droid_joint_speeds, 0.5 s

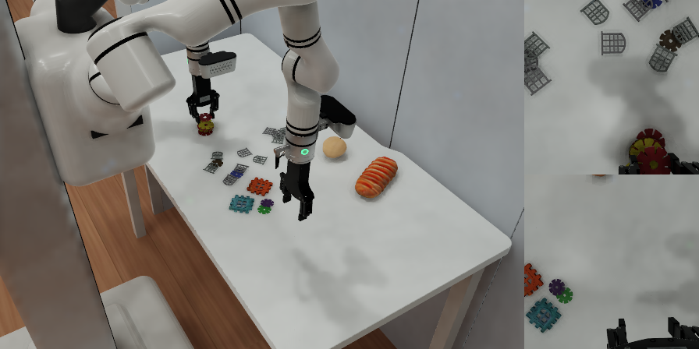R joints 102 66 -40 99 -28 18 21, 290 -237 129, 0 4 -100, -1 -100 -4, 54. L joints -57 -74 167 73 83 47 -128, 326 259 44, 0 -4 -100, -100 0 0, 39. Camera -185 -890 909, 39 65 -65, 86 -52 0

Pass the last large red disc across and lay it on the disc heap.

[-0.01, 0.04, -0.06, 0.00, -0.01, -0.07, 0.02, 0.13, 0.11, -0.12, -0.20, -0.08, 0.27, 0.15, -0.06, 0.55]
